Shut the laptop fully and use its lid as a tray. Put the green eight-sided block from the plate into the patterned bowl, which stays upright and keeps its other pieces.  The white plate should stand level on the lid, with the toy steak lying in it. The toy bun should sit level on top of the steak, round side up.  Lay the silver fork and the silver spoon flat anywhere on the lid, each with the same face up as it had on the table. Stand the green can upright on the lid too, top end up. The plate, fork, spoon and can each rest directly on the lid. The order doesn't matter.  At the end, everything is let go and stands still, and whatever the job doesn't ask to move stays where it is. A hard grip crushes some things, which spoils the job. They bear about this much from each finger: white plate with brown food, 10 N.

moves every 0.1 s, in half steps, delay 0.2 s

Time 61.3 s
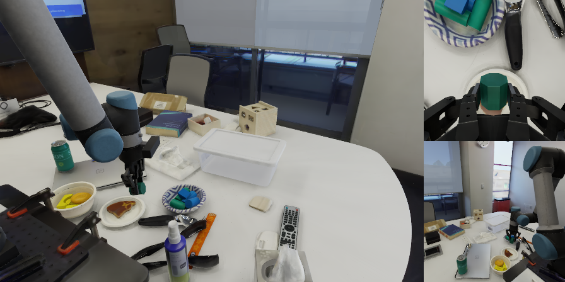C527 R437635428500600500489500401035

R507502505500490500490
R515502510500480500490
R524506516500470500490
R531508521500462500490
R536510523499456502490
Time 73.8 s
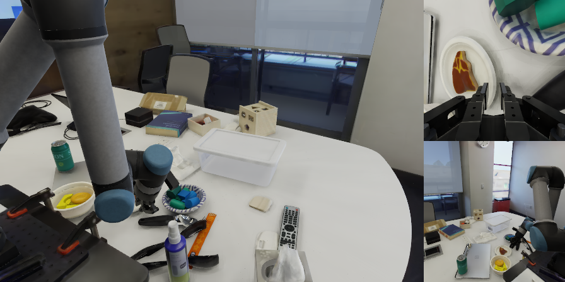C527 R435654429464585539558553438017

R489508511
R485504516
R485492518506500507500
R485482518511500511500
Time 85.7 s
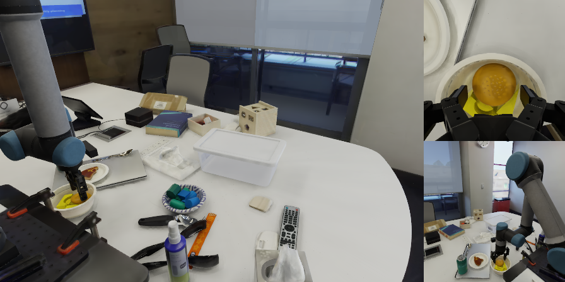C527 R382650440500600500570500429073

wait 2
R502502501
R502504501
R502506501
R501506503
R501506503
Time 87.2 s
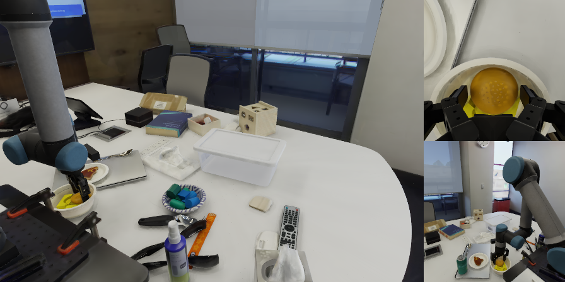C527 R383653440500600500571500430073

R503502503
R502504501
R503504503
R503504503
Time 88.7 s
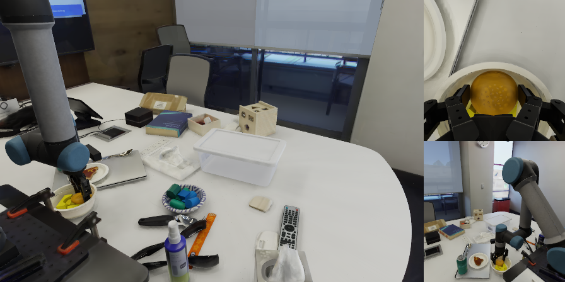C527 R383653441500600500571500430065

R500424500500500500460
R490398531507494494490
R480398561513488488490
R484432552512490492490
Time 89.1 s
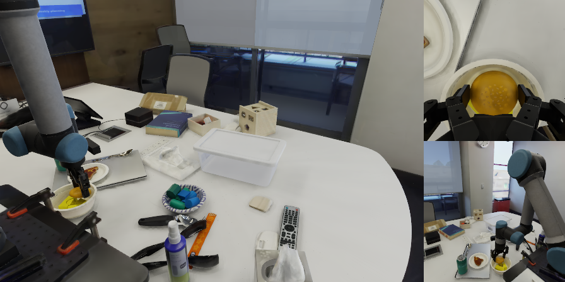C527 R383643442500600500572500430065

R493470523506496496490
hold
hold
R496504520501498498490
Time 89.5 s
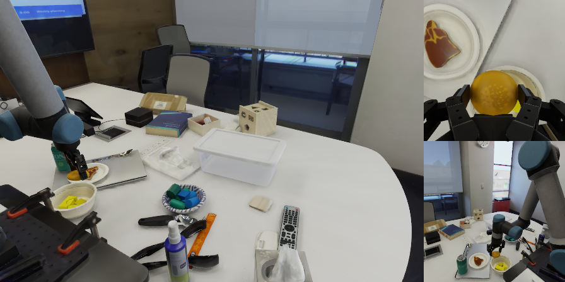C527 R381634449504600506575501434065

R489522571507492492490
R477546631513486488490
R458566664517482483490
R444570654517484485490
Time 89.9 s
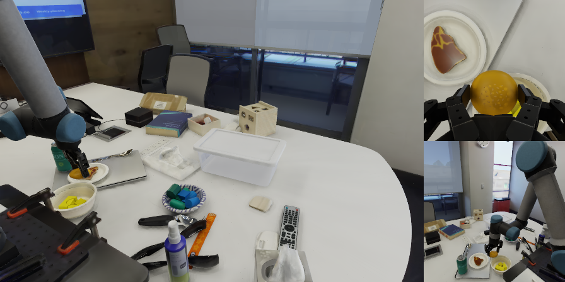C527 R380637456507599508577500436065

R450554607513488490490
R472526549506494496490
R491506512
hold
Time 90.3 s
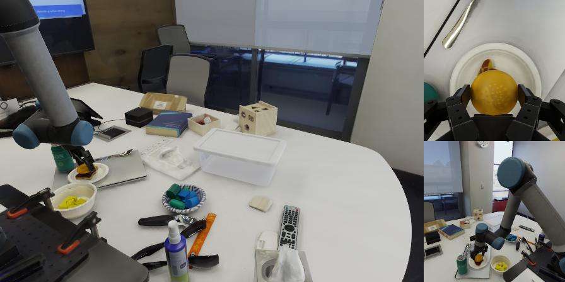C527 R372647481513597518582500443065

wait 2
R500502500
R500504500
R500506500
R500506500
R500506500
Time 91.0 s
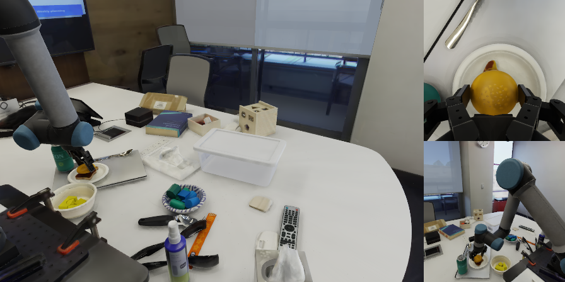C527 R372648481513597519582500443065

R500506500
R500506500
R500508500
R500508500
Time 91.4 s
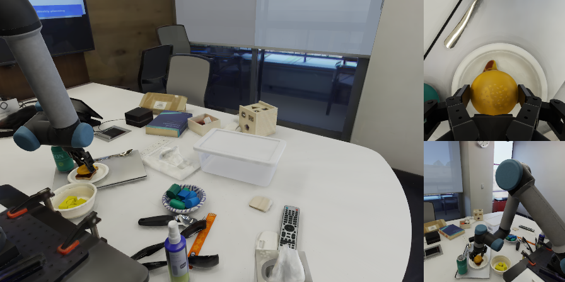C527 R372649481513597519582500443065

R502506501
R502506501
R500506500
R500508500
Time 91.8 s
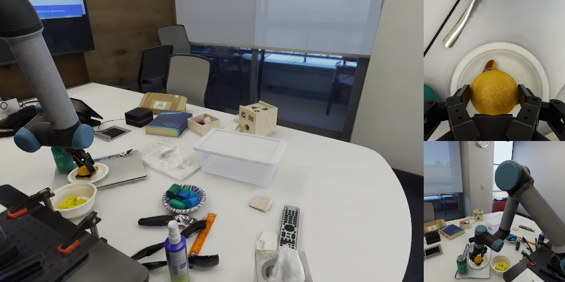C527 R372650481513597519582500443065

R500506500
R502504501
hold
hold
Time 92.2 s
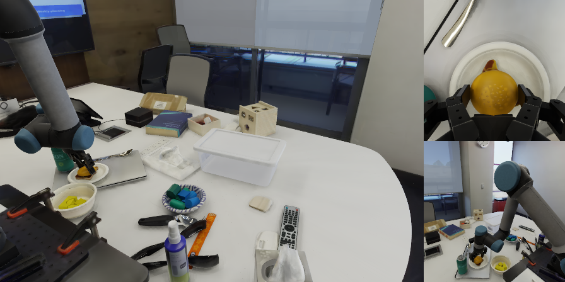C527 R372651481513597519582500443065

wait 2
R500500500500500500514
R500500500500500500513
R500474500500500500513
R500450500500500500508
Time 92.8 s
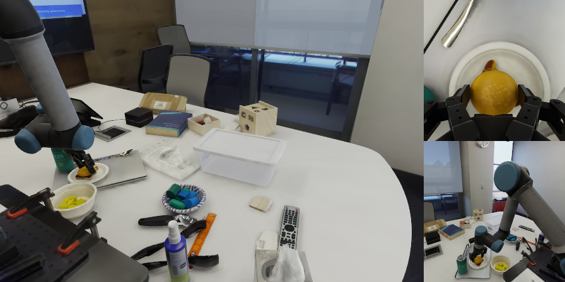C527 R372651481513597519582499443070

R513434490498510506500
R524440477493518508500
R521462478495516507500
R509482488497506503500
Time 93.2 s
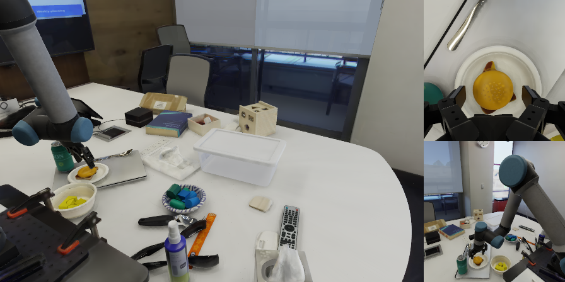C527 R374642480512598516579501439078

hold
hold
hold
R509498499
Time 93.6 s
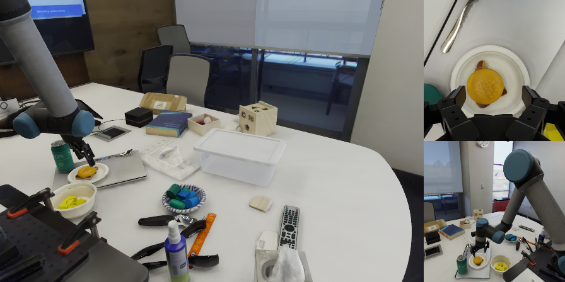C527 R375640478511598515578500437078

R537500493498502499500
R580504482496506499500
R621506466494508500500
R653508448493510502500
R675510431492512503500
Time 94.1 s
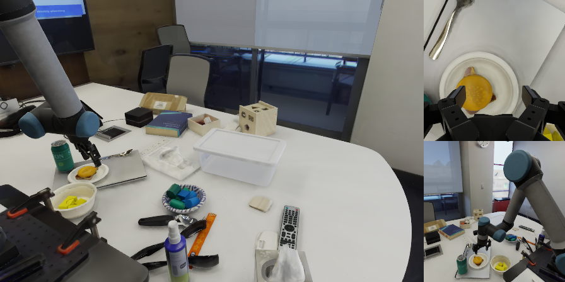C527 R387641476512598512576499435078

R690510409490514505500
R694510389490516505500
R689510368492516505500
R678512353493516508500
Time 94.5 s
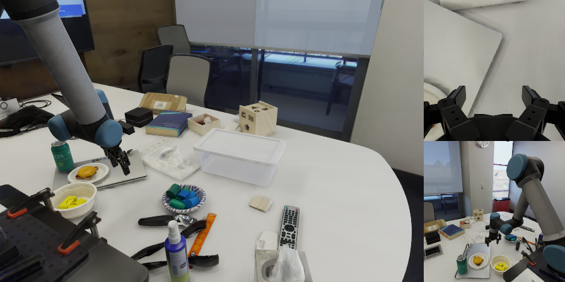C527 R421643461510599506570497429078

R661510340494516509500
R639508335494516509500
R616508335497514507500
R595506346499512508500
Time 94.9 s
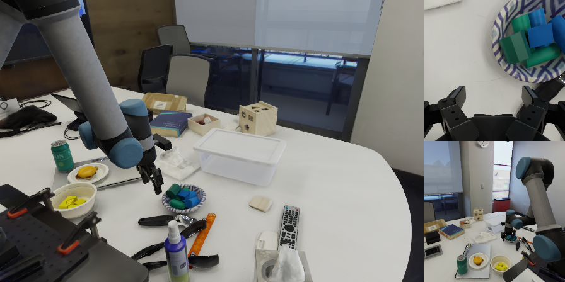C527 R448645436507600501563497423078

R572506361499512508500
R551504385500510506500
R532502412500508504500
R517500446
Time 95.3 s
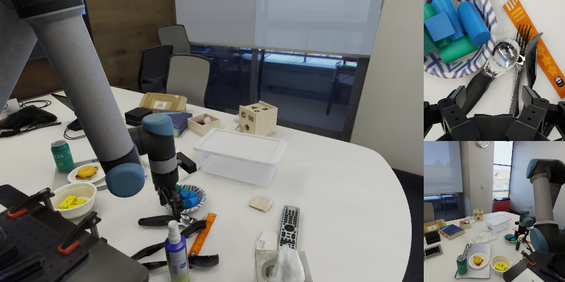C527 R466646407501600499556499417078

R507498477
R501500496
hold
hold
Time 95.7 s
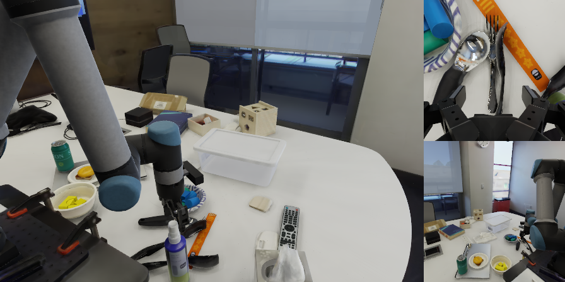C527 R469646400500600500555500416078

hold
R500498500499500502460
R500498500499500502460
R495508507500500500460
R491518512501500498460
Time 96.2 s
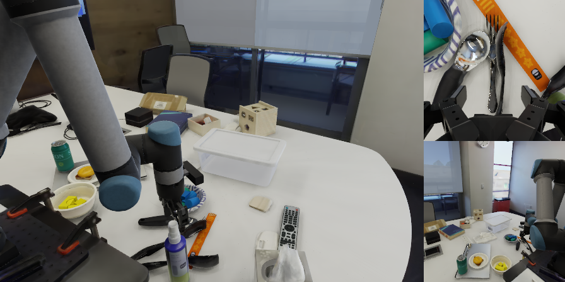C527 R469646400499600500555500416061

R486524514500502500470
R487522512499502502483
R489514506
R495516502
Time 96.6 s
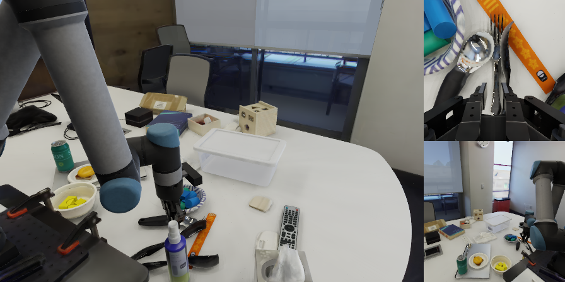C527 R467649402500600500554500416017

R498518499
R498522499
R498520499
R498518499
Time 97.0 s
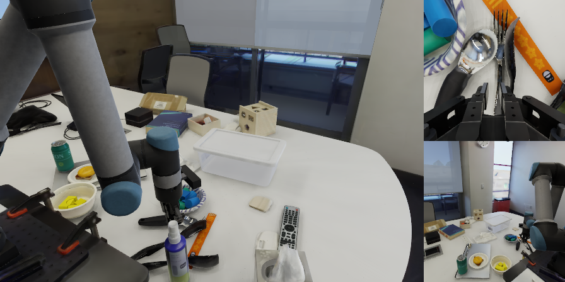C527 R467652402500600500554500416017

R500516500
R500514500
R501510496
R502506494
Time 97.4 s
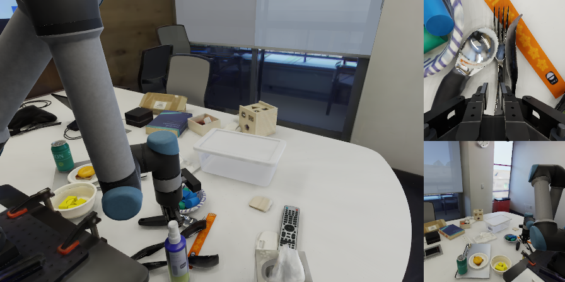C527 R467654402500600500554500416017

R504504491
R503504493
R503504493
R502504494
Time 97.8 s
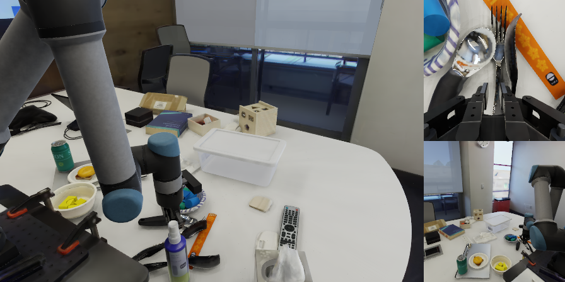C527 R467655401500600500554500416017

R502506494
R500508496
R499508497
R499508497
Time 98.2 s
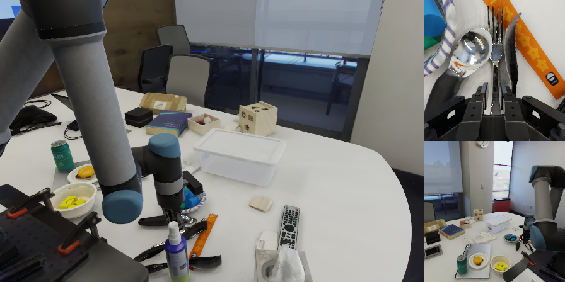C527 R468655401500600500554500416017

R499508497
R499510497
R498508499
R498508499
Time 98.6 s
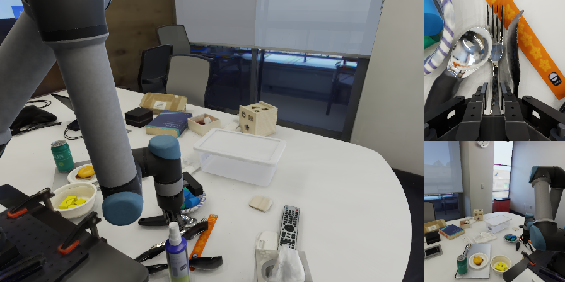C527 R468656401500600500554500416017

R501508498
R501510498
R501508498
R498506499
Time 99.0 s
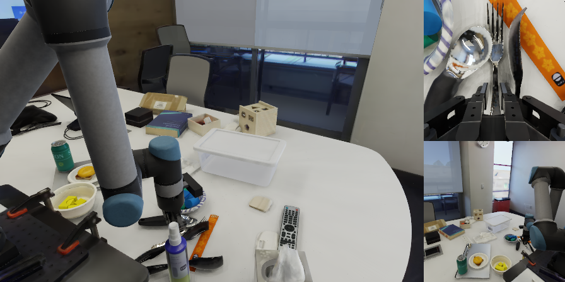C527 R468657401500600500554500416017

hold
hold
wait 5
R500500500500500500483
R500498500500500500483
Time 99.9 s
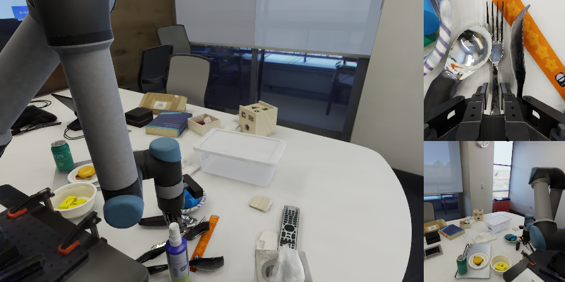C527 R468658401500600500554500416017

R500496500500500500484
R500496500500500500489
R497492507500516500489
R492490516500532500489
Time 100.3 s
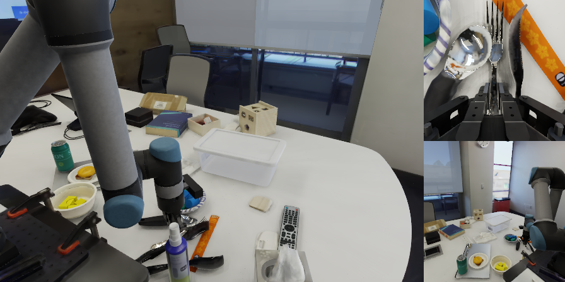C527 R467658400500600500554500416011

R496484516494528510490
R503478510489512523490
R511472504485500533490
R511472504485500533490
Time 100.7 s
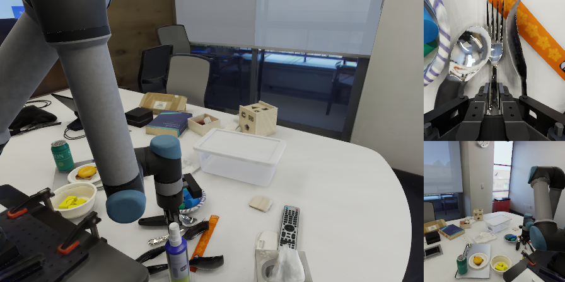C527 R466656402492600496542500409011

R511474504486498531490
R512476507486498529490
R498484499491500518490
R483492493497500507490
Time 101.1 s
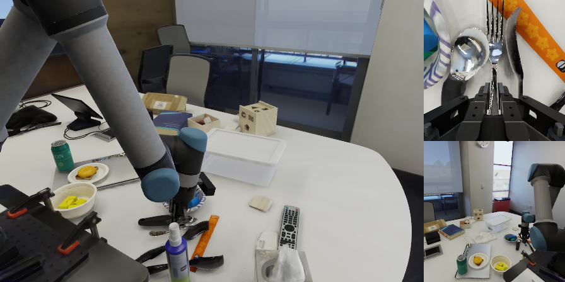C527 R468652403471595487542500409011

R471496486
R473496487
R473496487
R481496493
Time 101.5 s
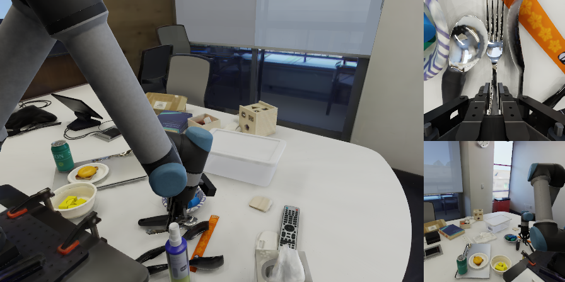C527 R464652401468594485542500409011

R481494493
R480494490
R473492487
R474492485
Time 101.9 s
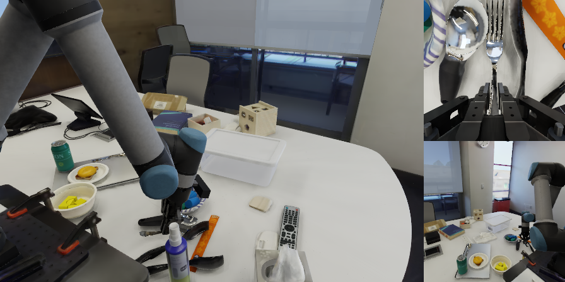C527 R459651399468594485542500409011

R471492486
R482494491
R475464488
R466432482
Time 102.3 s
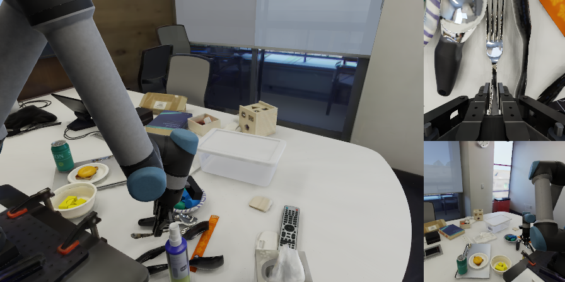C527 R455651397468594485542500409011

R459412506504492495490
R467418534507482492490
R471422557508474490490
R471422557507474492490
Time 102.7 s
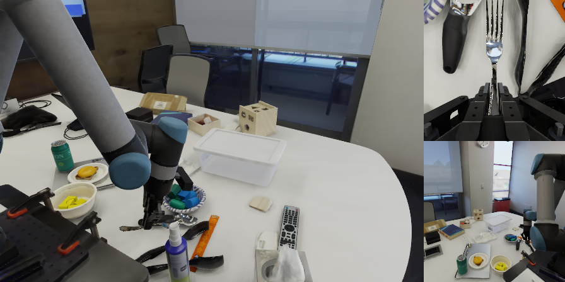C527 R449638398471595486546501411011

R481448538506484496490
R492476516503494497490
hold
hold
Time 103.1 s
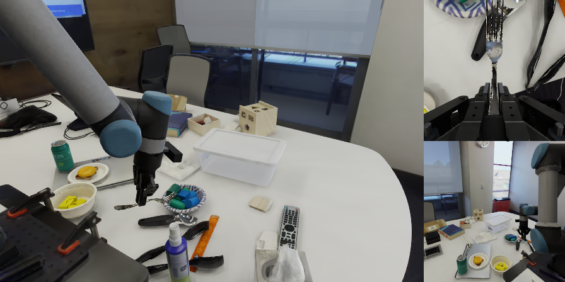C527 R445629405475596486556502417011

R499500513503496499490
R501508548504488495490
R499520601506476491490
R490532653507466488490
